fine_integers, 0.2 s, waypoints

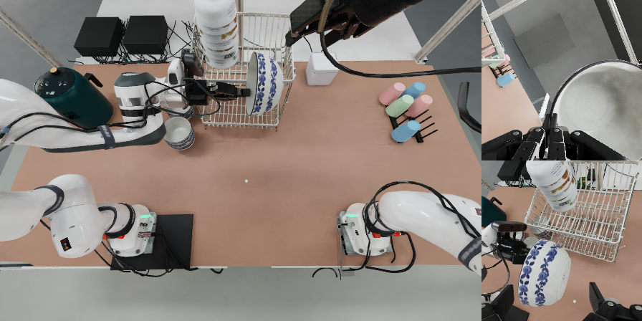R 282 -105 680, 38 41 -83, 31 -90 -30, 89. L 331 6 487, -3 -100 0, -45 1 89, 4. Camera -55 18 936, 36 1 -93, -1 -100 -2
28235,-10465,68004,-26720,-3434,-6331,8862,33085,613,48675,15306,-3848,3465,437

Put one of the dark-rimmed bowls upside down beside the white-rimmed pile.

28244,-10479,68019,-26716,-3428,-6330,8934,34837,-3546,50738,14664,-3140,3876,0
